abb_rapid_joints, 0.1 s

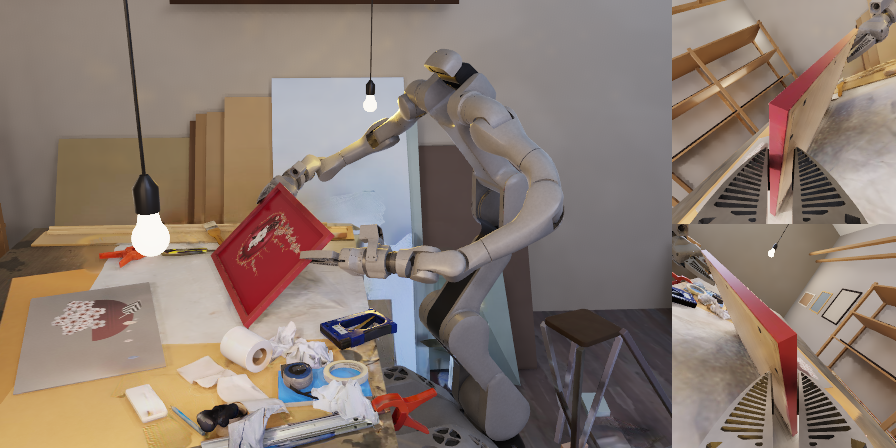R joints -69 -59 -1 -72 29 52 40, 504 -322 179, 70 70 -15, 63 -52 57, 32. L joints 72 64 10 -100 -15 -33 -12, 504 166 178, 68 -72 -14, -64 -50 -59, 31. Camera 982 1685 855, -32 -88 -34, -94 34 0
T_ROB_R: MoveAbsJ [-68.6,-59.0,-1.3,-71.7,29.0,51.6,39.7], vmax, fine, tool0;
T_ROB_R: g_MoveTo 32.5;
T_ROB_L: MoveAbsJ [72.5,64.5,10.5,-100.0,-14.8,-33.3,-11.7], vmax, fine, tool0;
T_ROB_L: g_MoveTo 30.9;

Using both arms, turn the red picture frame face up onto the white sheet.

T_ROB_R: MoveAbsJ [-69.1,-56.9,0.5,-70.0,22.9,56.0,38.1], vmax, fine, tool0;
T_ROB_R: g_MoveTo 30.2;
T_ROB_L: MoveAbsJ [74.4,64.6,9.6,-100.1,-9.6,-34.8,-8.8], vmax, fine, tool0;
T_ROB_L: g_MoveTo 28.4;
